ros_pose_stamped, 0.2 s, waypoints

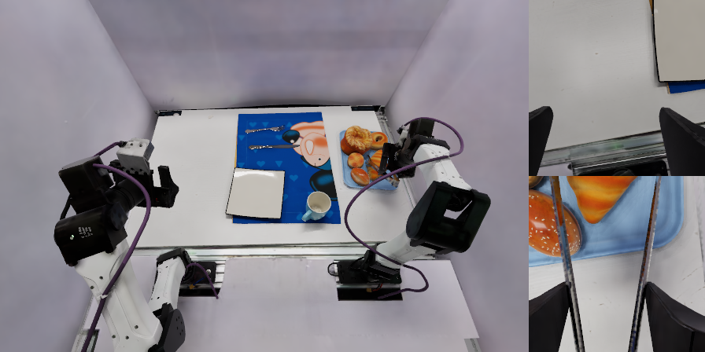R 328 -418 121, 40 -10 -91, -26 -96 -1, 58. L 166 306 335, 80 -13 -58, -16 -99 1, 81. Camera -122 23 863, 51 2 -86, 0 -100 -2
right_pose: {position: {x: 0.3284, y: -0.4180, z: 0.1212}, orientation: {x: 0.969, y: -0.131, z: 0.207, w: 0.025}}
right_gripper: {position: 0.0578}
left_pose: {position: {x: 0.1660, y: 0.3057, z: 0.3352}, orientation: {x: 0.886, y: -0.068, z: 0.456, w: 0.038}}
left_gripper: {position: 0.0806}

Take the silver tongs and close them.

right_pose: {position: {x: 0.3286, y: -0.4160, z: 0.1172}, orientation: {x: 0.969, y: -0.131, z: 0.208, w: 0.022}}
right_gripper: {position: 0.0571}
left_pose: {position: {x: 0.1660, y: 0.3055, z: 0.3352}, orientation: {x: 0.886, y: -0.068, z: 0.456, w: 0.039}}
left_gripper: {position: 0.0807}
